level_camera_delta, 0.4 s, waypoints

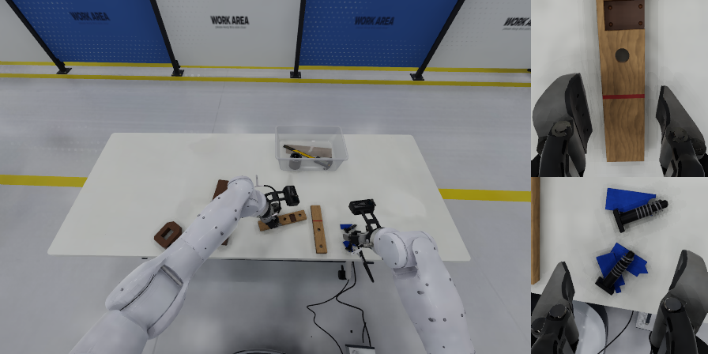R 302 745 264, -12 88 45, 99 5 15, 76. L 39 774 336, 46 88 11, 25 0 -97, 53. Camera 808, -1 83 56, 100 1 0

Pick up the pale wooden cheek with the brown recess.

R499500499480517502448 L508518502500500501498
